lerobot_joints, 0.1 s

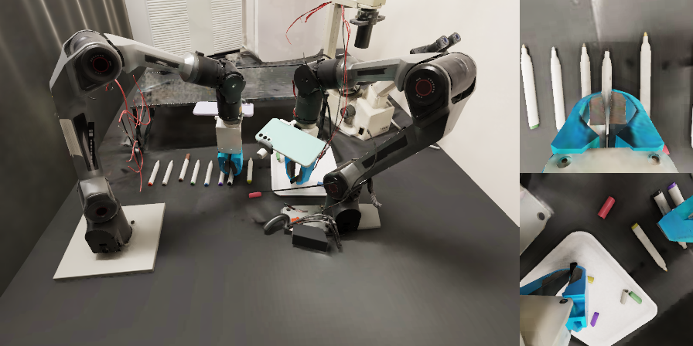R joints 36 58 -33 0 66 38, 136 -187 29, 9 5 -99, 80 59 10, 9. L joints -63 99 -69 13 59 71, 202 -12 20, 22 0 -97, -16 -99 -3, 10. Camera -499 -22 569, 78 -8 -62, -11 -99 -1
{"right_j1.pos": 35.5, "right_j2.pos": 58.3, "right_j3.pos": -33.2, "right_j4.pos": -0.1, "right_j5.pos": 65.8, "right_j6.pos": 38.1, "right_grip.pos": 7, "left_j1.pos": -63.4, "left_j2.pos": 99.5, "left_j3.pos": -69.0, "left_j4.pos": 13.3, "left_j5.pos": 59.2, "left_j6.pos": 70.8, "left_grip.pos": 7}

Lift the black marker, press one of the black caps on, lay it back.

{"right_j1.pos": 34.9, "right_j2.pos": 50.5, "right_j3.pos": -35.2, "right_j4.pos": 6.2, "right_j5.pos": 65.0, "right_j6.pos": 26.3, "right_grip.pos": 0, "left_j1.pos": -59.0, "left_j2.pos": 80.9, "left_j3.pos": -56.4, "left_j4.pos": 0.5, "left_j5.pos": 54.3, "left_j6.pos": 85.3, "left_grip.pos": 0}
